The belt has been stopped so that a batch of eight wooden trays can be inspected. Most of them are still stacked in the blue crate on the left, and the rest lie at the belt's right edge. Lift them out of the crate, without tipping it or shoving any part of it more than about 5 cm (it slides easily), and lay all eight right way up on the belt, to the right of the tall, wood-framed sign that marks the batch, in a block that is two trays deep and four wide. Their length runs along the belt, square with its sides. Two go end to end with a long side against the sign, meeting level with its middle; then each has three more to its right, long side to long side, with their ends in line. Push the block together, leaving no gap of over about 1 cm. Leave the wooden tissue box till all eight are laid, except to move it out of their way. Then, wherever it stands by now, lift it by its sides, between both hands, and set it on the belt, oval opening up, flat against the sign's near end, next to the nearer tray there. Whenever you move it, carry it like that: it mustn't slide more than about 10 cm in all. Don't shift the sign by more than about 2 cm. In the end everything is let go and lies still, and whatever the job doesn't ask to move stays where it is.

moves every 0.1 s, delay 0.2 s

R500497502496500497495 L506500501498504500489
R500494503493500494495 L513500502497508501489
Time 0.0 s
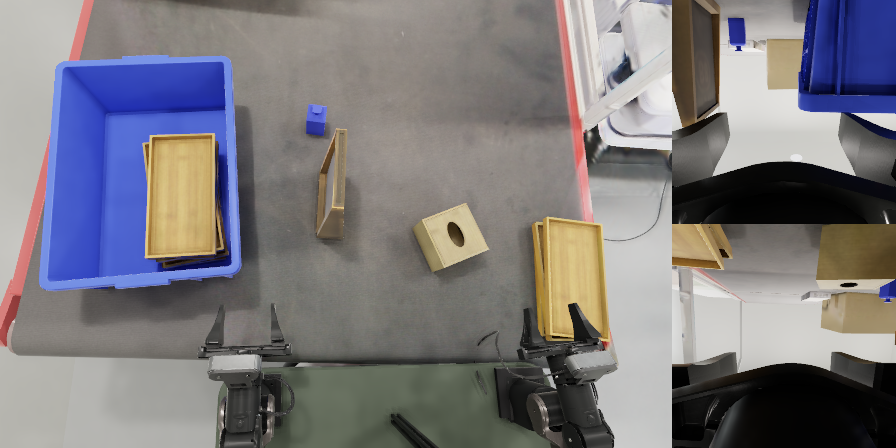C574 R619695262490516598401504490086 L472697263497515599400500497086

R500490506488499490491 L521498504493512502481
R499482508486498487493 L526495505490515502485
R498480512485497486490 L528491507487515503484
R497481514484496485492 L528490508486515503490
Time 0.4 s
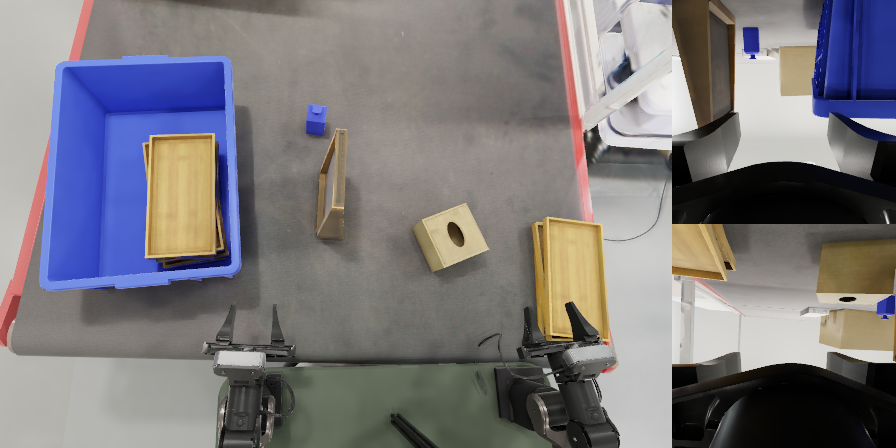C574 R619696263491527596401508488077 L476698264506520598400498506065

R496483516484494485489 L527491510485514504488
R495485518485493486493 L527492511484514504492
R494487519485492487490 L529494513484515504491
R493488520485490489493 L530496515484515504494
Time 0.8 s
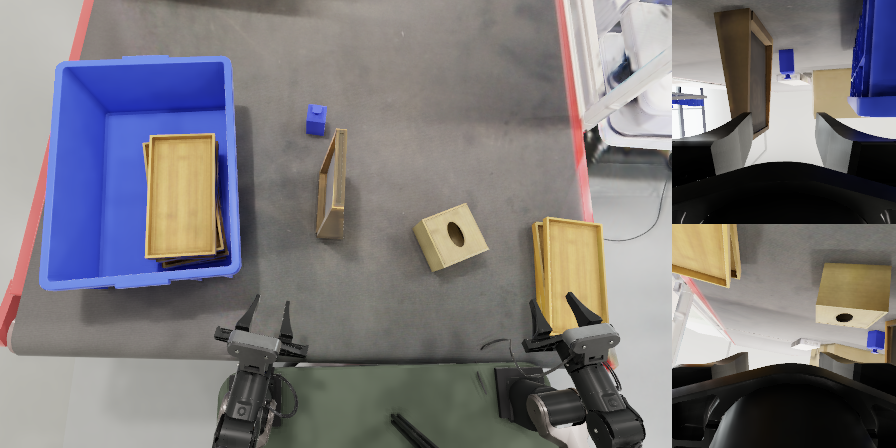C574 R619692266492546588404520480063 L485695266520536591403495523047

R492489522485489491490 L533497516484516503491
R491490523486488492493 L535498516485517502493
R490492524486488493490 L538500515486517502491
R490494524487487493493 L542501514486518502494
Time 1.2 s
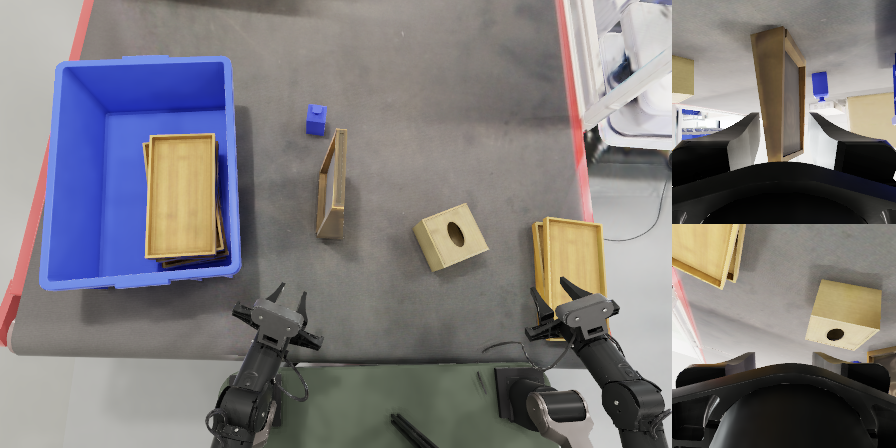C574 R617690273489563577410527465050 L495695271531553579408495540036

R492494516491491496500 L531500508490512501500
R492495514492491498493 L533500507493511502500
R492496515491491499493 L538501507494512503500
R491496515492490499500 L538499508494511503500
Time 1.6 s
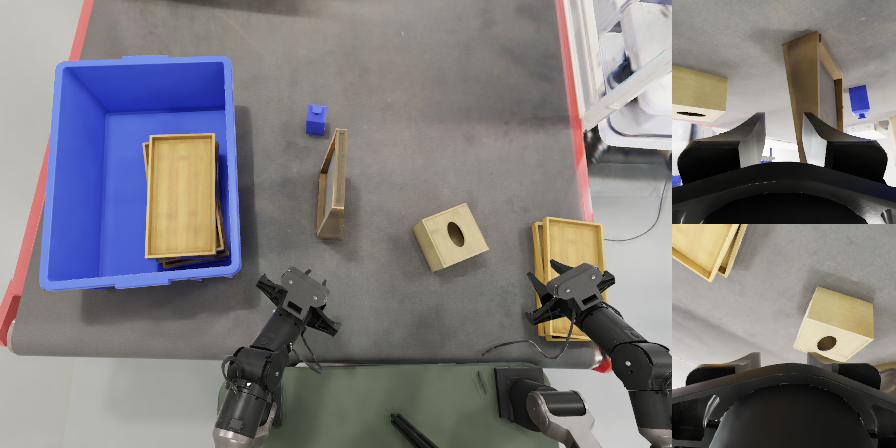C574 R615690280486574566417528451041 L505696277539565565416496554029

R490497517492489499493 L539498510495511503506
R489498518491487500493 L541498511496511504506
R490498516491488501500 L538497509497510504500
R489499516491487501492 L538497509497510504506
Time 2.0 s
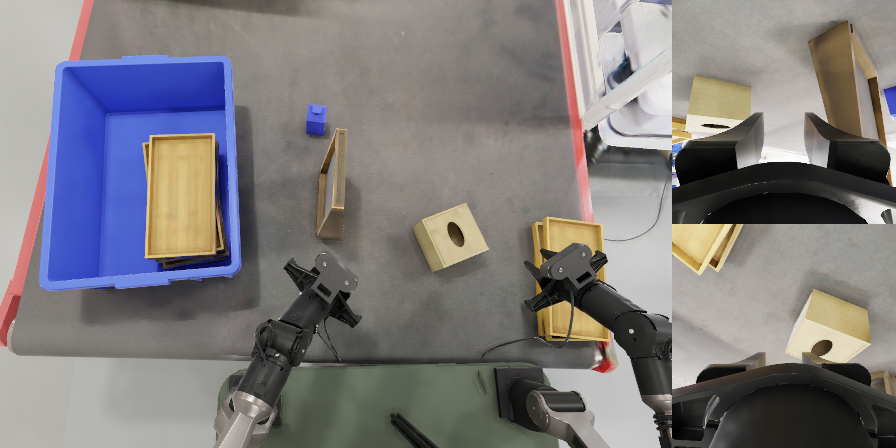C574 R613692286482581556424524440031 L517698281543572555425495565033

R487500516491486502492 L539496509497510505506
R487499514492486502500 L537496507497510504500
R487500514493485504492 L537495506497510505505
R487501514493484505492 L538494506497511505505
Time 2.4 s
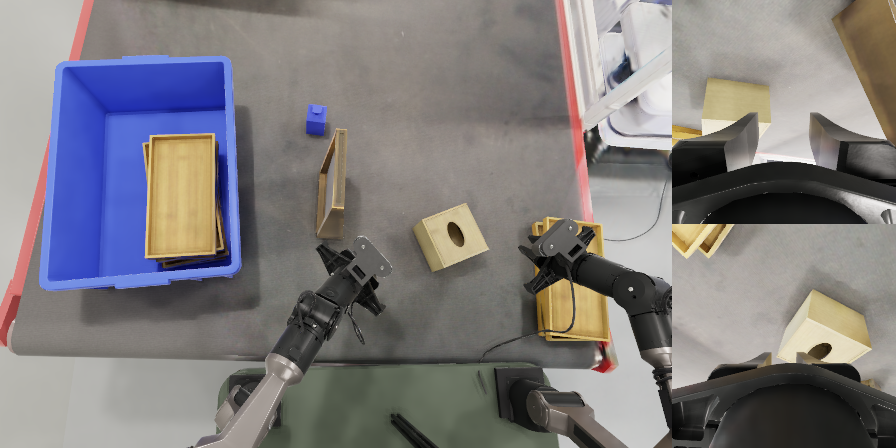C574 R611695294476586545433519428022 L530699286544576548433491574040

R486500512493484506500 L536493505498510505500
R485500512494483507494 L536492505498510505505
R485500511494482509494 L537491505499511506505
R485499509495483510500 L534489504499510505500
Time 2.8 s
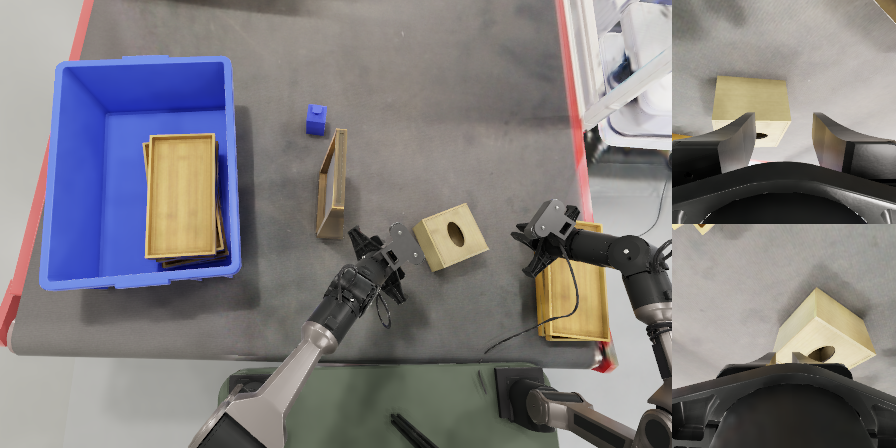C574 R610699301469589534444512418013 L543702290543581541443489581045

R485498505496485510500 L531489503500510505506
R485496502496486510500 L527488501500509505505
R486493499497488510500 L523486500500509504500
R486490497497489510500 L519484498500507503500
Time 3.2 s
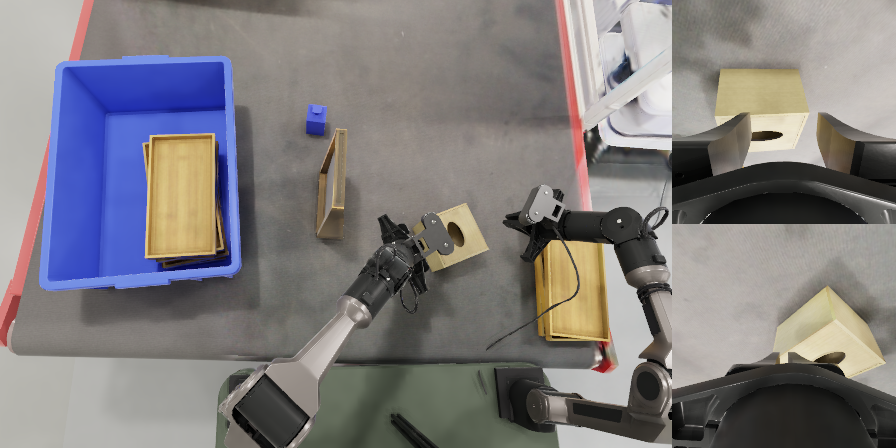C574 R609706309461588525455506411007 L555704295540584535453486587052

R487485494498491509500 L512482495501506501500
R488484492498493507493 L508483493501504500500
R488484489498494505493 L505484492501503500500
R488484488498494504500 L504484492501503499500
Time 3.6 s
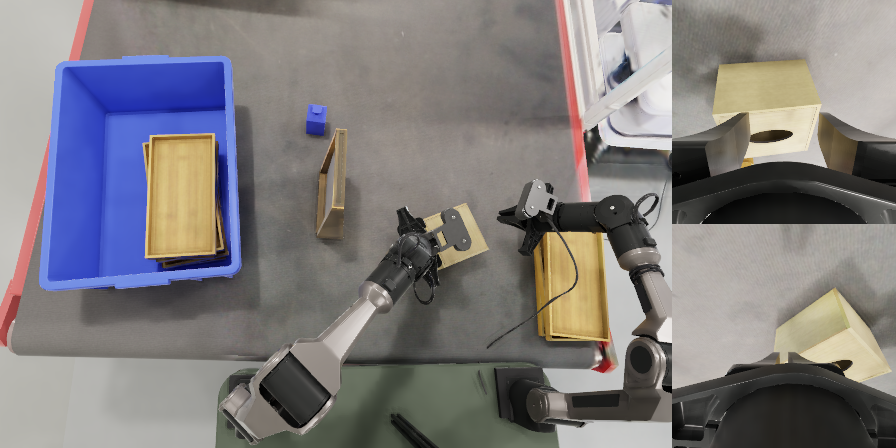C574 R608710312456587520462502408004 L562707297538587532460484590053

R488484488498494504500 L504483492501503499500
R489484489498495503500 L504482492501503499500
R488485489498495503500 L505481493501502498500
R488484489498495503500 L504481492502502498500
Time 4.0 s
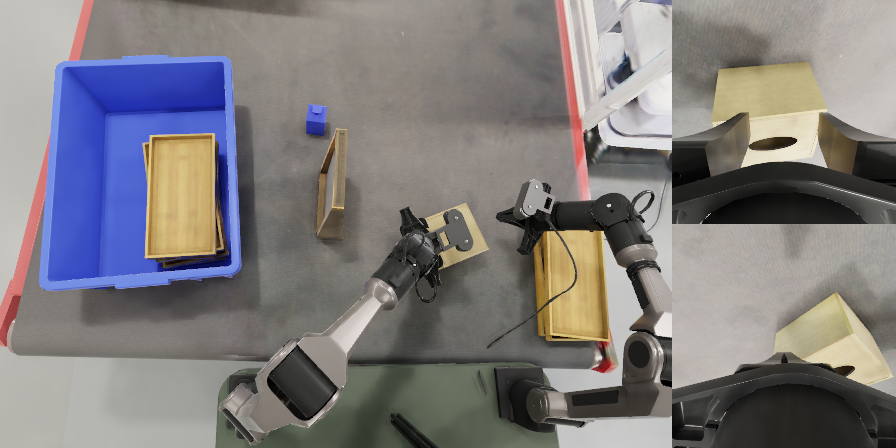C574 R608712312456588519463501407000 L564710298537588531462484591053

R489482490499495504500 L502478492502502498500
R489480490499496505500 L502475492502502497500
R489478490499496505500 L501473493502501497500
R489477490499497505500 L501473493502501497500
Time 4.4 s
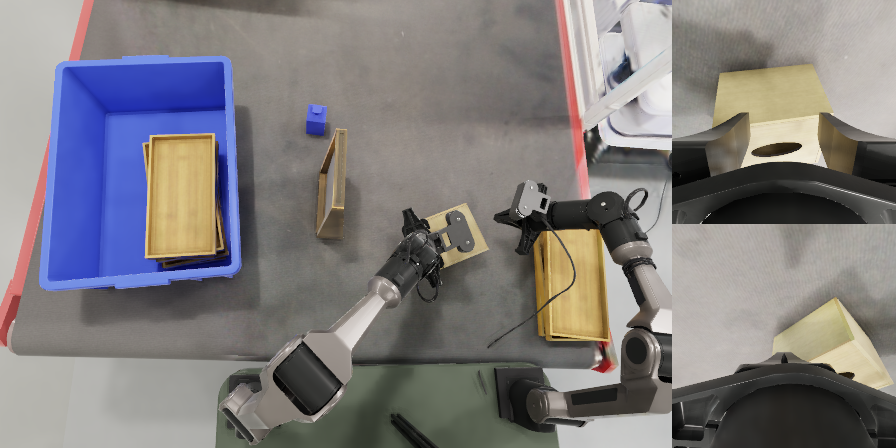C574 R608714312458589517464501407000 L565712298536588530464484592053

R489477489499497505500 L501473492502501497500
R489478488499496505500 L500473492502501497500
R490480488499496505500 L499475492502500497500
R491483489499497504500 L499480494
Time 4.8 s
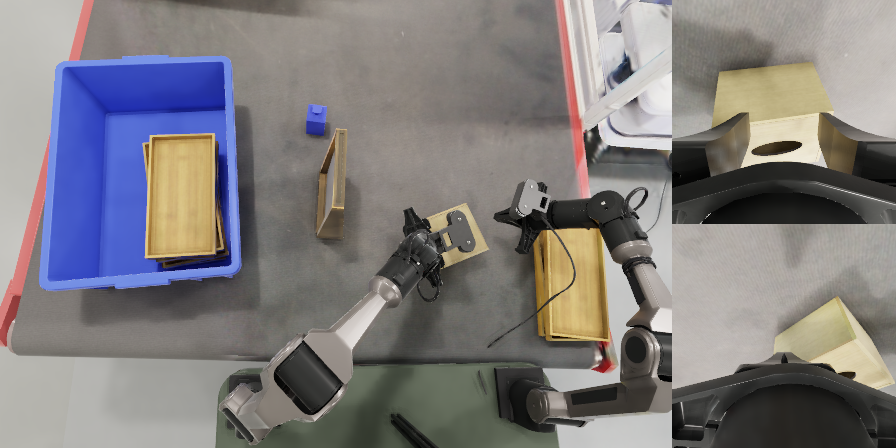C574 R608713312457589517465501406000 L565712298537588530464484592053

R494490492499498503500 L499489497
R497496495 L499497498
R499499497
hold
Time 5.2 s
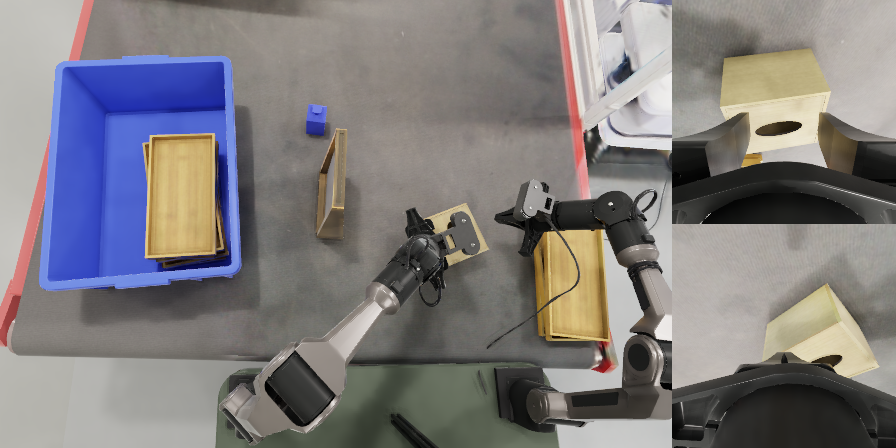C574 R605709310454587516467499406000 L565706296539587531464483592053

hold
hold
hold
R500508500 L500508501
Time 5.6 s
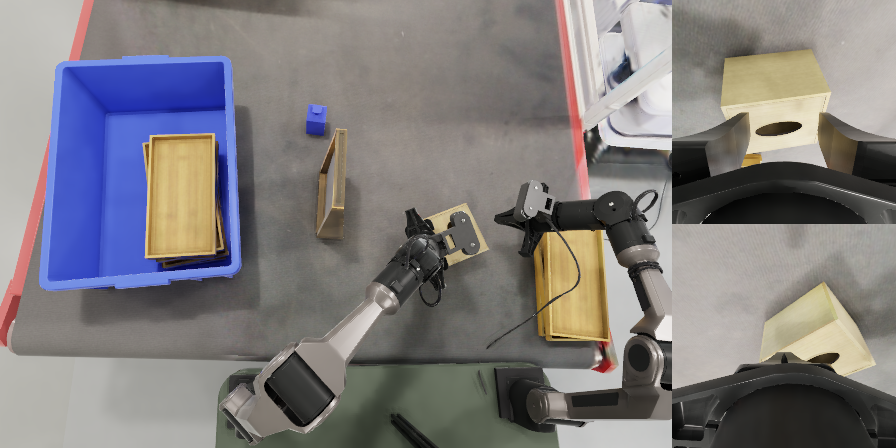C574 R605708310453587515467499406000 L565706296539587531464483592053

R499514500 L500516501
R499524501 L499526502
R500532503 L500534503
R500537504 L501539503
R500539504 L501542503
R499535503 L501537503
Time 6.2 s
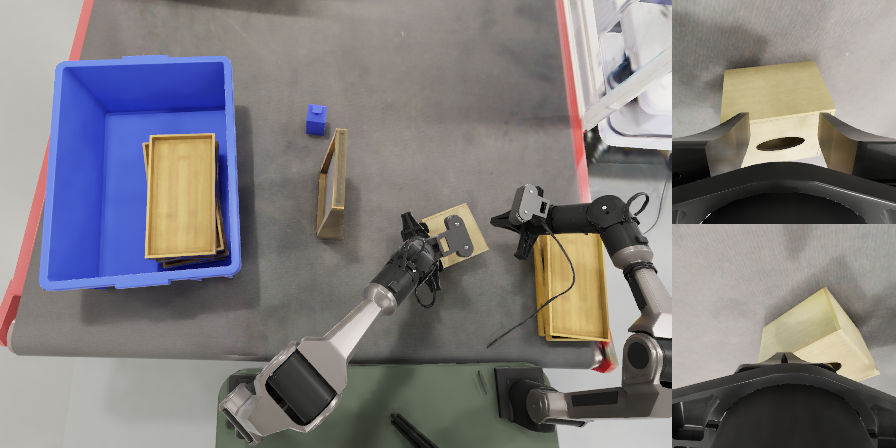C574 R605714309453587516467499406000 L564712296538587532463483591053

R499531502 L501532503
R498523499499499499500 L502522504
R497517497 L504514504
R495511495 L506508504
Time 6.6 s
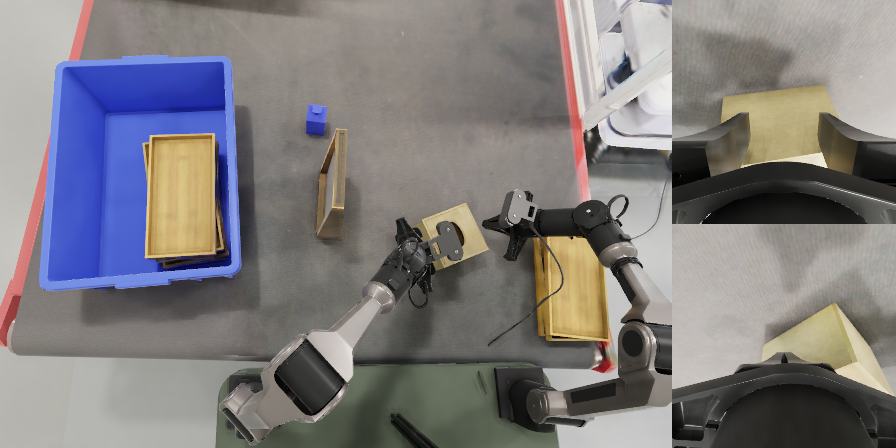C574 R604723310453587516467499406000 L564723296538587531463483592053

R493509494 L508505505
R491508492497498500500 L512501506501500498500
R489507491497497500500 L514497507502500497500
R489506490496497501500 L513495507503500497500
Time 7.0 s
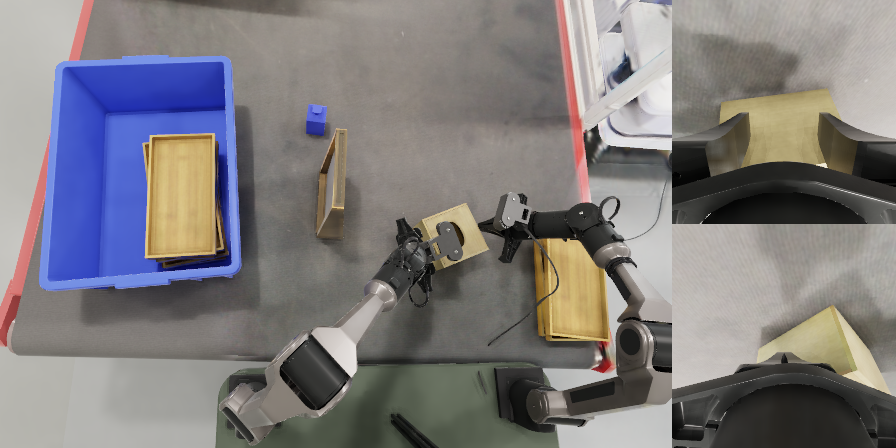C574 R602725309453587515468499405000 L565725297539587531464483592053

R489506488496497501500 L512495507503500497500
R490505488495497502500 L511495506503500496500
R489506487495497502500 L511494507503500496500
R487506485494496502500 L513492508504500495500
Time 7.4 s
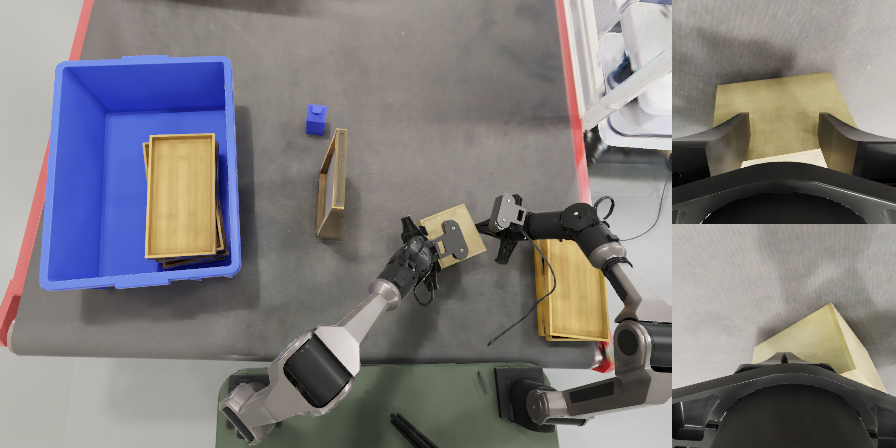C574 R600725309452587514469498405000 L568724297540586532463483591053

R485506483494496503500 L515490508505501494500
R482506482493495503500 L517488509505501494500
R482506482493495503500 L517489509505501494500
R483505482493495503500 L517489509505500494500
R483505482493495503500 L517489509506500494500
R483505482493495503500 L517489509506500494500
R483505482493495503500 L517489509505501493500
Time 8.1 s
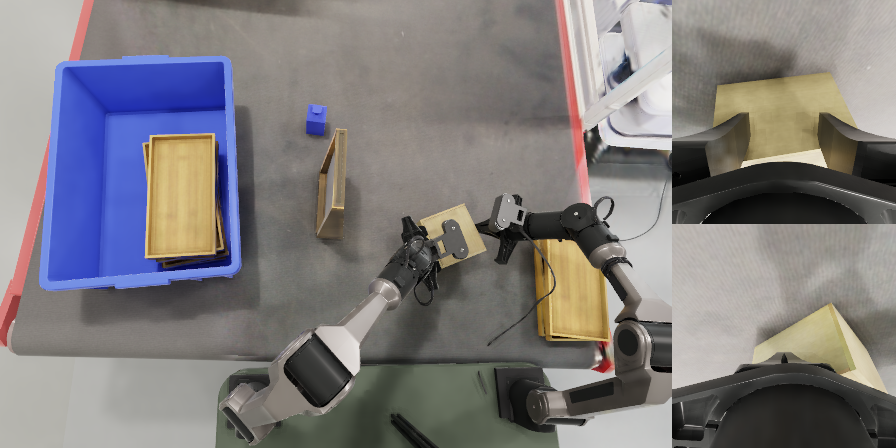C574 R600725309452587514469498405000 L568724298540586532464483592053

R483506481493495503500 L517488509505501493500
R483506482493495503500 L517488509506501494500
R483505482493495503500 L517489509506500494500
R483505481493495503500 L517489509506500494500
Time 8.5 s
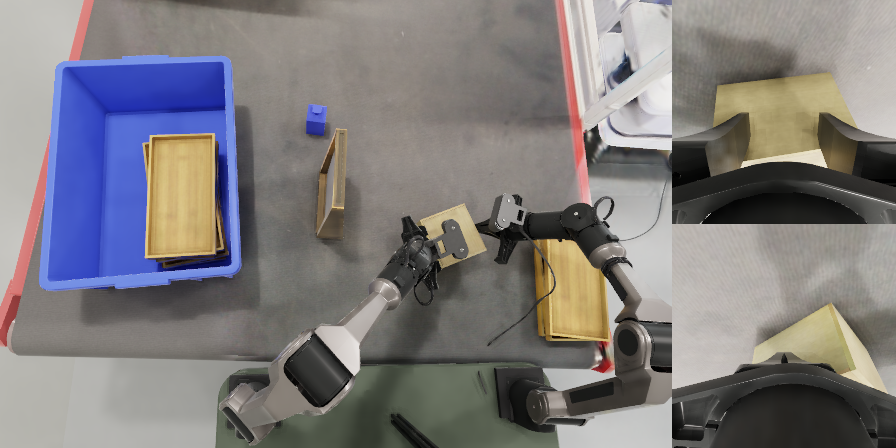C574 R600725309452587514469498405000 L568724298540586532464483592053

R481497482494495503500 L519480509506500493500
R480489483494495503500 L521471510506501492500
R480478483495495503500 L520461509506501492500
R479468483495495503500 L519453508506501493500
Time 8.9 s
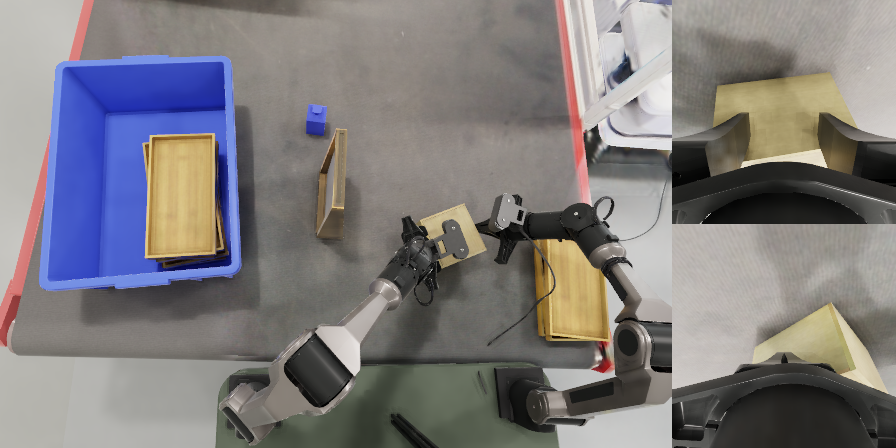C574 R600725309452587514468498405000 L568723298539586532464483592053

R472466473495494505500 L510453498506501494500
R464468464494493506500 L502455489505502495500
R458481454493493506500 L494467480505503495500
R455493448492493506500 L490480475504503496500
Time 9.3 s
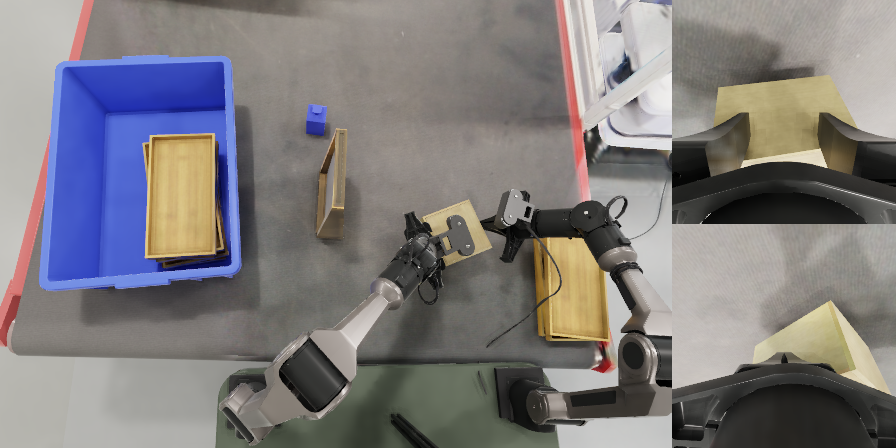C574 R599716308453587516467500406000 L567715297538587531463483592053

R459500451492493506500 L493488478504503497500
R460502453492494506500 L494490480504503497500
R460502454493495507500 L493490479504503496500
R463502457493495506500 L495490482505502496500
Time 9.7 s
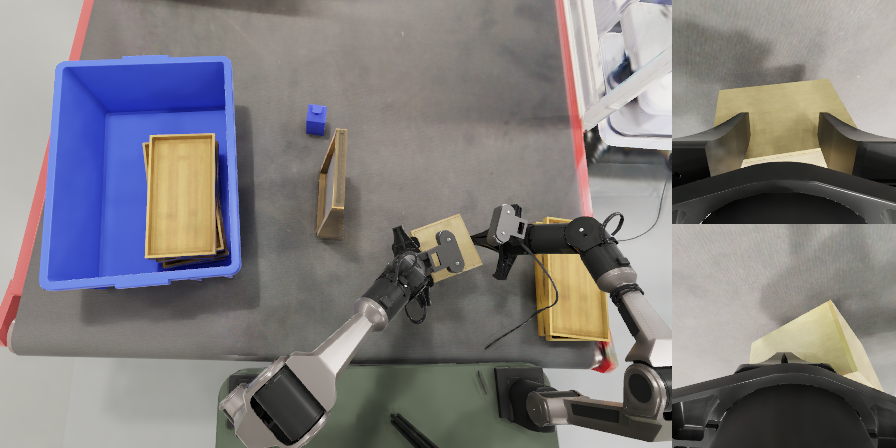C574 R590712297450586513470497405000 L558712287535589529466484593053

R463503457493495506500 L494492482505503496500
R462502456494496506500 L493493480504503496500
R465502459494496505500 L495493483504503496500
R465502460494496505500 L494494484504503497500
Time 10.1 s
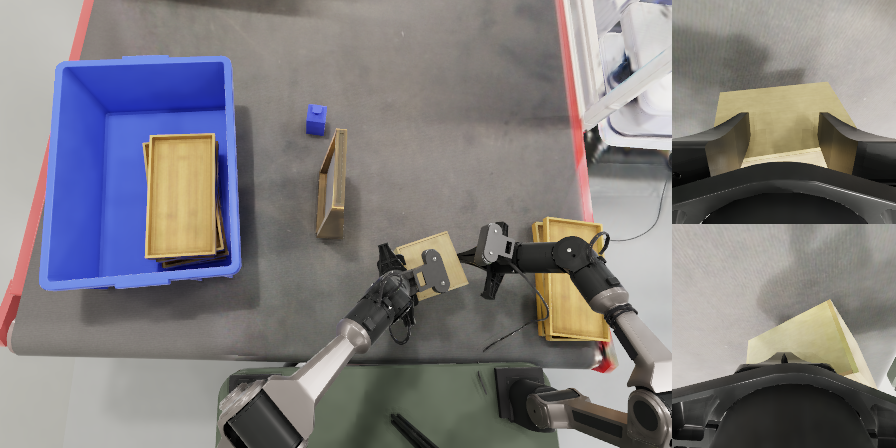C574 R582712287447584511472495404000 L549712278533591527468484593053

R463502460494496505500 L491495482504503498500
R465503462494496505500 L492496484503502498500
R463502464494497505500 L490497485503502498500
R461501466495497505500 L487497485502502498500
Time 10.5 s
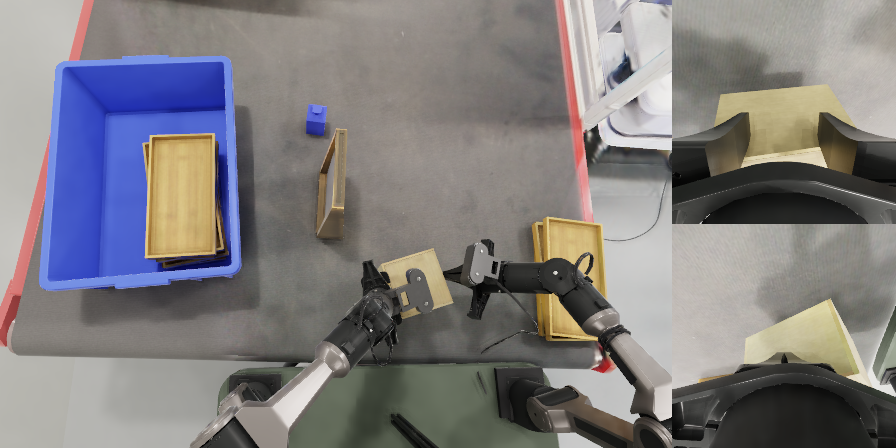C574 R573712278444582510473494404000 L540713269530592525470484594053

R463500469495497504500 L488498488502502498500
R460499471495497505500 L485499490501503499500
R457498473496497505500 L481501492501503500500
R458497475496497505500 L482502493501503500500
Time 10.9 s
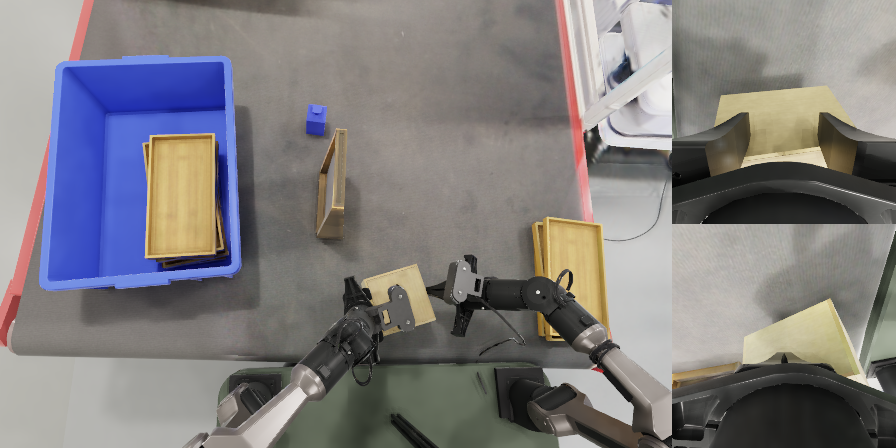C574 R564712270442581508475492403000 L531712261528593524471484594053

R457497478496497505500 L480502494500502500500
R454497481497497505500 L477503495499502501500
R455497484497497504500 L478503497
R453497487497498504500 L476504498498502501500
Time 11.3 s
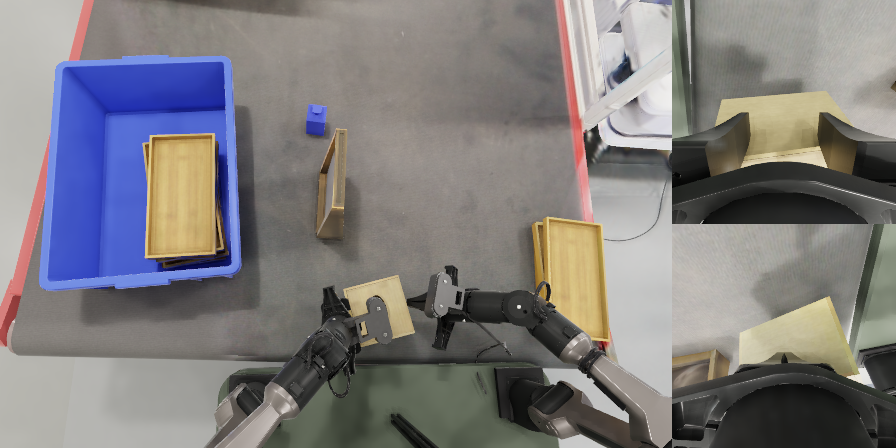C574 R552711264438578507477491403000 L519712257524594523474483595053

R451496489497498505500 L474505499497502501500
R453495491498497505500 L476505500496501501500
R451493491498497505500 L474506499495502501500
R449492492499497506500 L472507498494502500500
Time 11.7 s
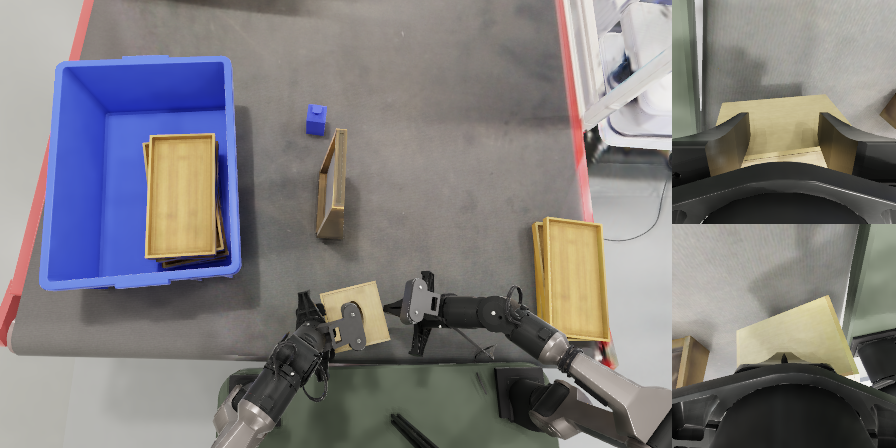C574 R540711261435576505479488403000 L507712254521595522476483596053

R452491492499497505500 L476507498494502499500
R451491492499497505500 L476508497493502499500
R449490492499497506500 L475509495492503498500
R452489492500497506500 L479509494491503497500
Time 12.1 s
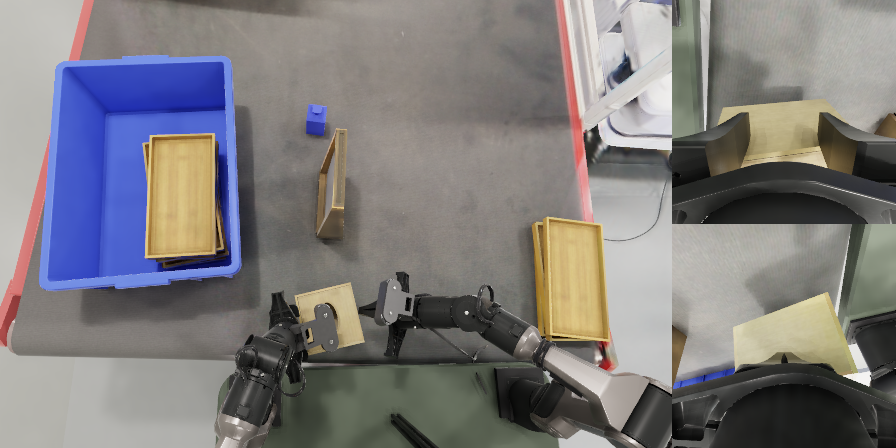C574 R527710260432574502482486403000 L494713254517596520477484596053

R455497490500497506500 L483517492491503496500
R458503490500497506500 L488524491491503495500
R465503490500497505500 L495524491491502493500
R474504491501497504500 L504526494492502493500
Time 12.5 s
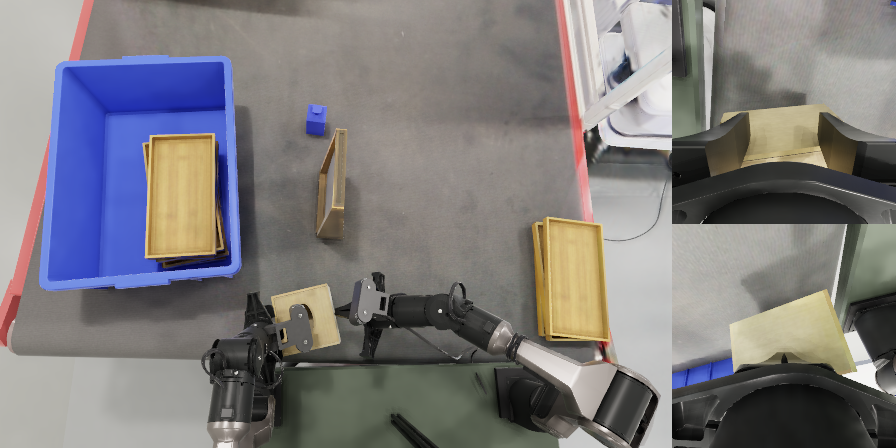C574 R515711260430571499484483403000 L482715253514597518478485596053

R481504492502497504500 L511526495492502492500
R484504492502496504500 L514526494492501492500
R485503490501496504500 L516525492491501491500
R486501489501496504500 L517522491490501491500
